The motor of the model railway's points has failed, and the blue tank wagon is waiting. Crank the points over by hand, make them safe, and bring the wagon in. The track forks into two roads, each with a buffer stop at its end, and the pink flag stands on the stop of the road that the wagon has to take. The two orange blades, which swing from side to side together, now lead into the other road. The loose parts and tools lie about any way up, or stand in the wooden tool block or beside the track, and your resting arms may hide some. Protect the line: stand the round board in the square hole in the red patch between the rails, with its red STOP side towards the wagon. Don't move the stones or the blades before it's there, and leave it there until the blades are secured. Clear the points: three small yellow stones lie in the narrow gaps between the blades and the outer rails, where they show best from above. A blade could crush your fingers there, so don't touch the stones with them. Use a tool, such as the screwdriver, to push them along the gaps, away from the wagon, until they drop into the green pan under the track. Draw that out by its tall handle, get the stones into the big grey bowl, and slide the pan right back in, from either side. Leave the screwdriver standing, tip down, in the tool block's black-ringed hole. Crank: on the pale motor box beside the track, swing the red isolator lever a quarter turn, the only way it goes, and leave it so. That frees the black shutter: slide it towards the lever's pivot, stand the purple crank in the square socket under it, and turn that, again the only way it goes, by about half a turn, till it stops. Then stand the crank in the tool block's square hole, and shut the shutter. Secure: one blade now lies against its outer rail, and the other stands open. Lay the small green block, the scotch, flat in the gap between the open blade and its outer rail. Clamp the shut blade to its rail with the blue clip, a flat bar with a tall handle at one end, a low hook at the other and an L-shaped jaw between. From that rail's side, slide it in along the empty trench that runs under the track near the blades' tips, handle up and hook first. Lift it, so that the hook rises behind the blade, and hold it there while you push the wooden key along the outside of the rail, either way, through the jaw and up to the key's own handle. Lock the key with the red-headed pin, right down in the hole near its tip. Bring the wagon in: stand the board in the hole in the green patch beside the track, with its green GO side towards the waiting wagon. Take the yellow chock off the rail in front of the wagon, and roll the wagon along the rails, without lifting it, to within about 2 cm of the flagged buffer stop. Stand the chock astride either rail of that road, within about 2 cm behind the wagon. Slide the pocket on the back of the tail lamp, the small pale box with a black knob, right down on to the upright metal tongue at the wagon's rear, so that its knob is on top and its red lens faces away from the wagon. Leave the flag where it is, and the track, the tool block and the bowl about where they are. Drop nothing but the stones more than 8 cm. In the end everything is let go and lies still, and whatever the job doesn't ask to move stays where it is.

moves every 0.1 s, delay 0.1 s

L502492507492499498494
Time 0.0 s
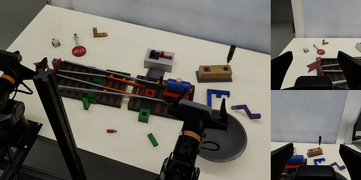C551 R545673382535494593593498465100 L405693436528517594596502471100

L504485514485498497494
L507478524480497496486
L509477530479495494489
L511481535481494494486
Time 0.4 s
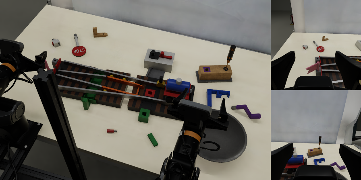C551 R545673382535494593593498465100 L407688442527535590596496473084

L513484537483493494490
L512487532487494496495
L513489533490494497491
L513492536491494498491
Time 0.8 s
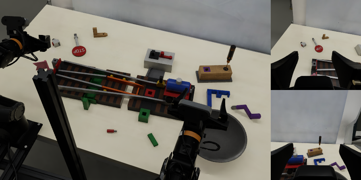C551 R545673382535494593593498465100 L411683453523549584597487481070

L515493539490494497500
L516498540490494498491
L516504540490494499492
L516508540490493499500
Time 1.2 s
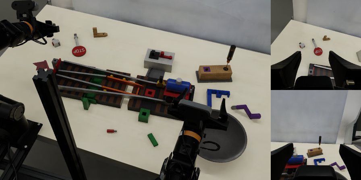C551 R545673382535494593593498465100 L417683465518559579598484489058

L511507528493495499500
L510511526494495499492
L511517528493494500492
L513522533491493501500
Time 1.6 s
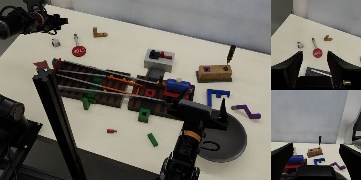C551 R545673382535494593593498465100 L420686474514565574598483496052

L510516524493495501500
L509518522494495501492
L510522524494494501492
L512528528493493502500
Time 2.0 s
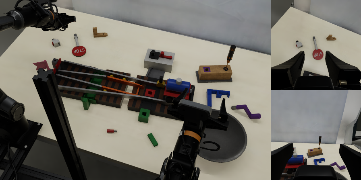C551 R545673382535494593593498465100 L423694482509572569599485504045

L509521521495495501500
L508522519495495502493
L508526520495495502493
L510532523494494502500
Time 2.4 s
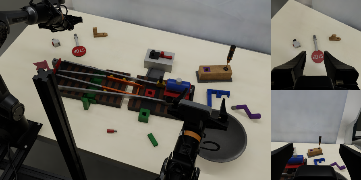C551 R545673382535494593593498465100 L426702489503577564599488510038

L507524517496495502500
L507524515496495502500
L507528516496495503500
L507532517496494503500
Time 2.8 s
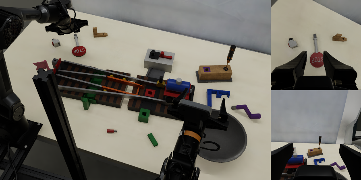C551 R545673382535494593593498465100 L429712495498581559598491516036

L506526513497495502500
L504522511498496502500
L503519510498496502500
L502517509498496502500
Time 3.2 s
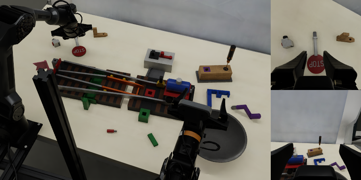C551 R545673382535494593593498465100 L431723499493583555598494522036

L502515507499497502500
L502511506499498502500
L502509505
L502507505500498501500
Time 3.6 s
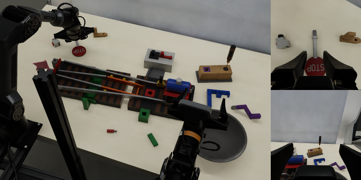C551 R545673382535494593593498465100 L431728500490584553597496523036

L502506505
L502506505500498501500
L502506504
L502504503
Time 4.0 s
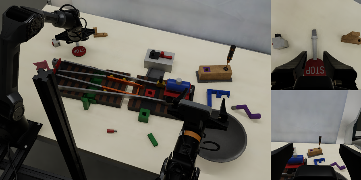C551 R545673382535494593593498465100 L431731501489585552597497525036

L502501503
L502499503
L502498502
L502498502
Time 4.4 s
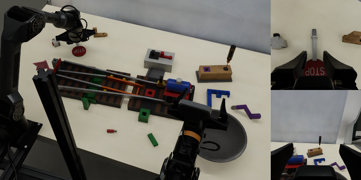C551 R545673382535494593593498465100 L431732502489585552597497525036

L502498502
L501498501
hold
hold
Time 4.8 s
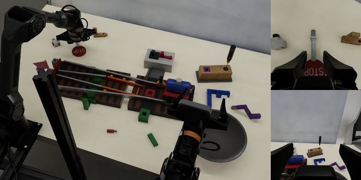C551 R545673382535494593593498465100 L432731502489585552597497525036

hold
hold
L501495499499507501500
L502490498499515501500
L503489497499522502500
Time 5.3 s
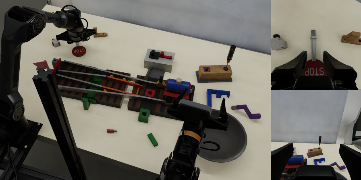C551 R545673382535494593593498465100 L432731502489585552598499522036

L504490495499524501500
L504493494499525501500
L505494494499525500500
L505495494499525500500
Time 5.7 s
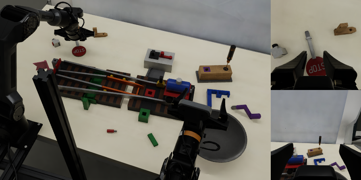C551 R545673382535494593593498465100 L432728501502586551600503492036

L505495495499524500500
L505494495500524501500
L505494495500524501500
L505494495501524501500
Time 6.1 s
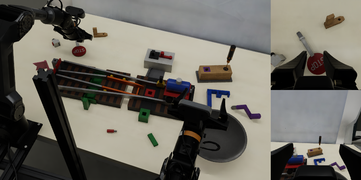C551 R545673382535494593593498465100 L432727499513588547595503468036

L505494496501524500500
L504495495500524500500
L504496494500524501500
L505495495500524501500
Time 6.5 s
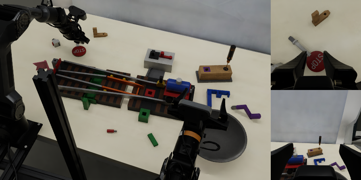C551 R545673382535494593593498465100 L433726498525588540582503442036

L505494496500524501500
L505495496500524500500
L505498496499524501500
L506499495499524501500
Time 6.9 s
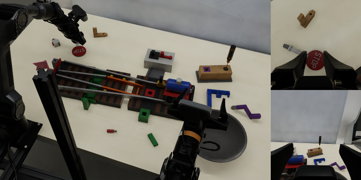C551 R545673382535494593593498465100 L434725497533589531562504422036

L506499495499524501500
L506500494499524500500
L506500494499524500500
L506501494498524500500
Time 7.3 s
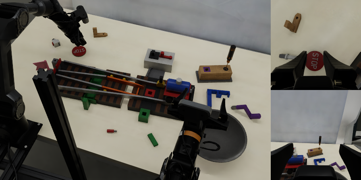C551 R545673382535494593593498465100 L436724497539590520538504408036

L507500493498524500500
L507502492498524500500
L507503492499524501500
L508505492499524501500
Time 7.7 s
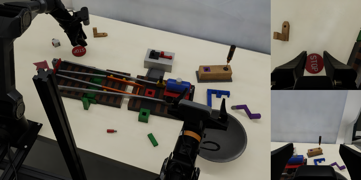C551 R545673382535494593593498465100 L438725496542591505509502400036

L508506492499525501500
L507508492499520501500
L507508493499515501500
L507508494499511500500
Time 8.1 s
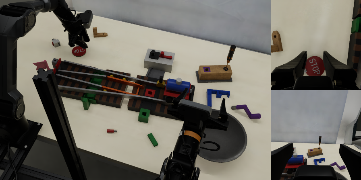C551 R545673382535494593593498465100 L440727495540591496488501401036

L506508496499509500500
L506507496499508500500
L506507496499508500500
L505506496500506499500
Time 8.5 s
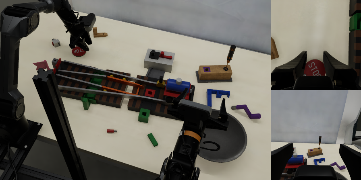C551 R545673382535494593593498465100 L442729495539592491479500402036

L503504497500504499500
L502502498
L502501498
L502501498
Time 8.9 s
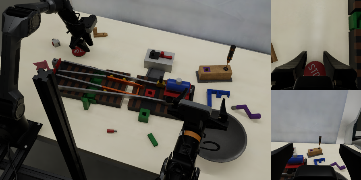C551 R545673382535494593593498465100 L443730495538592490475500403036

L501501498
L501501498
L501501498
hold
hold
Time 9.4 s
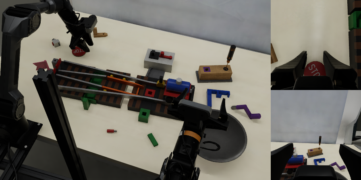C551 R545673382535494593593498465100 L443730495538592490474500403036

hold
hold
hold
hold
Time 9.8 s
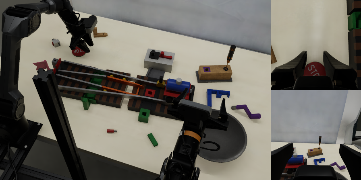C551 R545673382535494593593498465100 L443731494539592489474500403036

hold
L498495503500492499500
L495491505501484499500
L494489507502477498500
L494487509503474498500
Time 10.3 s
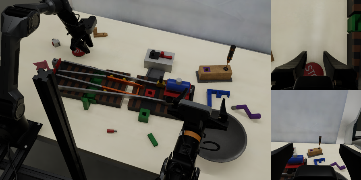C551 R545673382535494593593498465100 L443730493540591491482498402036

L493489510503474498500
L493490510503474498500
L493491510503474497500
L493492511503474497500
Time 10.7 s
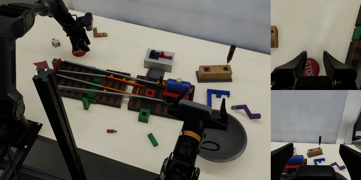C551 R545673382535494593593498465100 L441728493542591504508500400036

L494492511503474497500
L494491511503473498500
L493491510502473498500
L494492510503474497500
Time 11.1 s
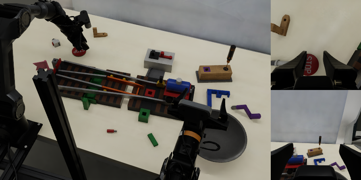C551 R545673382535494593593498465100 L439728493541590517536501407036

L494493509503475498500
L493493509503475498500
L493493510503475498500
L492493510504475499500
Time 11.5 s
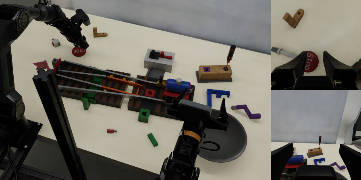C551 R545673382535494593593498465100 L437727494536589528561500421036

L493493510504475499500
L493492510504476498500
L493492511504476498500
L493492511505476498500
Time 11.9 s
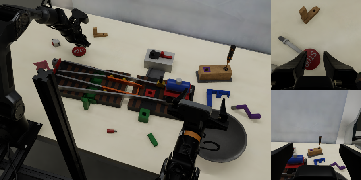C551 R545673382535494593593498465100 L436727494527589537581500441036

L494493511505476498500
L495494511505477498500
L495495512504477497500
L495496512504477497500
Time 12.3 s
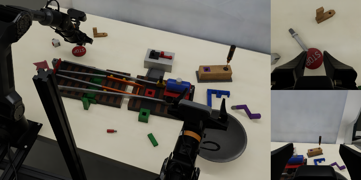C551 R545673382535494593593498465100 L434727495516588545594501465036

L495499513504477498500
L495500514504476498500
L496501515503481498500
L497501514503486499500
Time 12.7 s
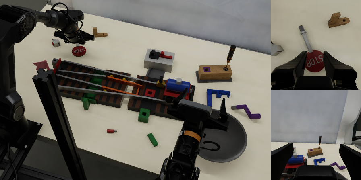C551 R545673382535494593593498465100 L433729498503587550600499494036

L498501513503491499500
L499500512503493499500
L500500512503494500500
L500500512503494500500
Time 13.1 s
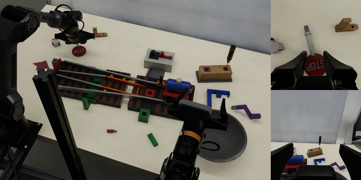C551 R545673382535494593593498465100 L432732500499586550600499504036

L501499510503495500500
L501496508503497500500
L502495507
L502494507
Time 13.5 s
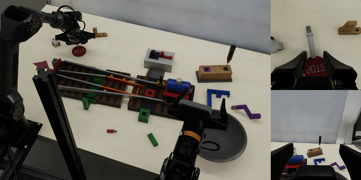C551 R545673382535494593593498465100 L432733500497586551600499509036

L503494507
L502494506
L502495505
L501497503
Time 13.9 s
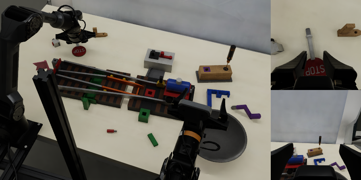C551 R545673382535494593593498465100 L432732502496585552600499509036

L501498501
hold
hold
hold
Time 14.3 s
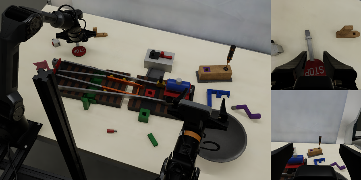C551 R545673382535494593593498465100 L433731502497585553600499509036

hold
L503490508500507500500
L506481516501513499500
L508477518502519499500
L508477516503521498500
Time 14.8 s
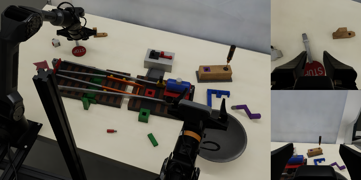C551 R545673382535494593593498465100 L434728505502585552600500497036

L508479514503522498500
L509481512504522497500
L508483510504522497500
L507484509504521497500
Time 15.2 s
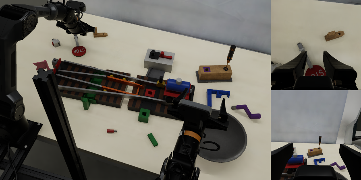C551 R545673382535494593593498465100 L435725508514585550597498475036

L506485508505522497500
L506486506505522498500
L505489503504523498500
L504491501503523498500
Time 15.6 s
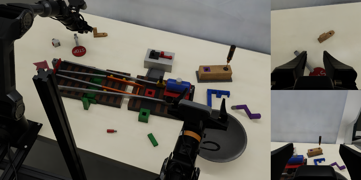C551 R545673382535494593593498465100 L436722510529584546587496452036

L504493499503523498500
L504496498502523498500
L504499496502523498500
L503499495502523498500
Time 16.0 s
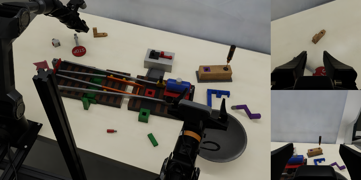C551 R545673382535494593593498465100 L437720510542582538571496430036

L503500493502523498500
L503501492502523498500
L503503490502523497500
L503504488502523497500
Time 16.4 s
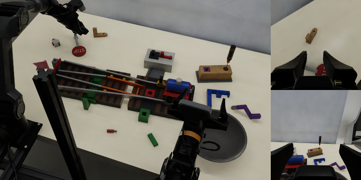C551 R545673382535494593593498465100 L437721508553581526548497412036

L502505486502523497500
L502506485502523497500
L502509483502524497500
L502512482502523497500
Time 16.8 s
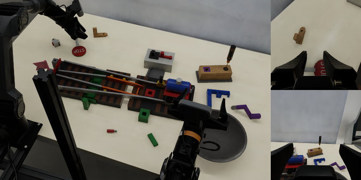C551 R545673382535494593593498465100 L437724504559580511522497403036

L502508487501515497500
L503508489501510497500
L504507491501507497500
L504509491500507497500
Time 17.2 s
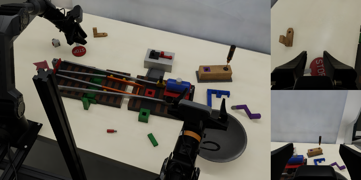C551 R545673382535494593593498465100 L438727501561579504507499400036

L503510489499506498500
L503510490499504498500
L502508490499503498500
L503508491499503498500
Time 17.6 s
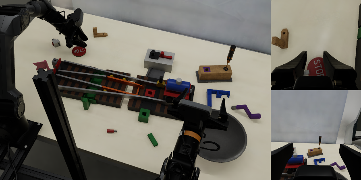C551 R545673382535494593593498465100 L438730499561579500501500400036

L503508492499503498500
L503508493499503498500
L503505494499502498500
L503503495499501497500
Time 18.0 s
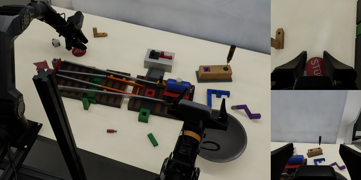C551 R545673382535494593593498465100 L438732498561579498497500400036

L503502496498500497500
L503502496
L503501496
L503501496
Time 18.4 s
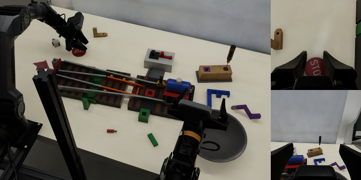C551 R545673382535494593593498465100 L438732497562579498497500400036

L502501497
L501501498
hold
hold
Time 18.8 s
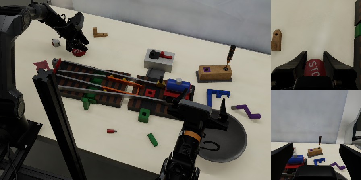C551 R545673382535494593593498465100 L439732497563577497497499400036

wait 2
L498495501499492501500
L497491503499485502500
L495489506498478502500
L496487510499476503500
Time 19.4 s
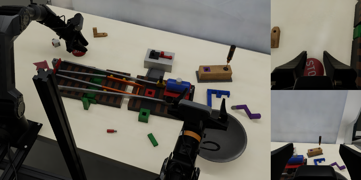C551 R545673382535494593593498465100 L438732495563578500505496400036

L496489510499475502500
L497490509499475502500
L496491509499475502500
L496492509499475503500
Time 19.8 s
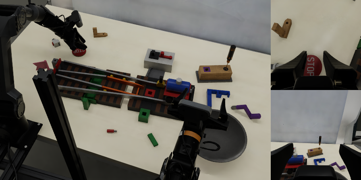C551 R545673382535494593593498465100 L437730495558580513531493405036

L495492509499475503500
L495492510499475503500
L494492509499475503500
L493492509499475503500
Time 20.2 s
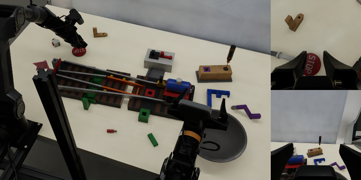C551 R545673382535494593593498465100 L436728496551582525556491417036

L493493509499475503500
L493493510500476503500
L493492510500476503500
L493492510500476503500
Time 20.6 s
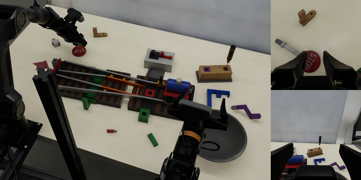C551 R545673382535494593593498465100 L435728495541585533576489436036

L493491510501476503500
L494490510501477503500
L495491511502477503500
L495490512502477502500
